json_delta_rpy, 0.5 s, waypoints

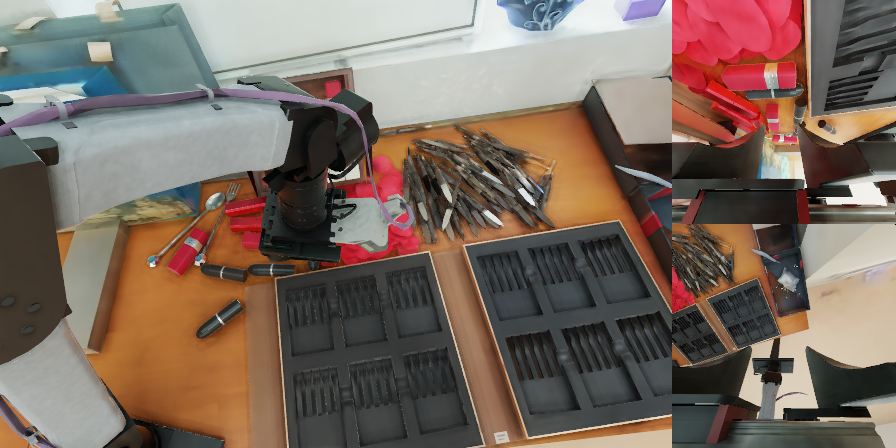R 273 -354 301, 46 -1 -89, 0 -100 1, 87. L 296 197 45, -1 13 -99, -99 -11 -1, 50. Camera 56 13 554, 47 19 -86, 21 -97 -10

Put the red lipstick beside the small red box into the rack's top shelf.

{"right": {"position": {"x": 0.1, "y": 0.0, "z": 0.2}, "rotation": {"roll": 0.0, "pitch": -0.1, "yaw": 0.0}}, "left": {"position": {"x": 12.2, "y": -3.1, "z": 2.5}, "rotation": {"roll": 0.2, "pitch": -1.9, "yaw": -0.8}}}
